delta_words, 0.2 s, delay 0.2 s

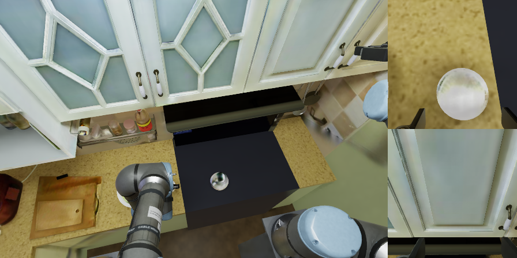R 464 366 483, -19 55 82, 98 1 21, 88. L -172 1452 451, -4 93 36, 99 0 12, 88. Camera 1561, 0 85 53, 100 0 0

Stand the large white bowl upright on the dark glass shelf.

L left 12 down 1 near 6 cw 4 tipleft 5
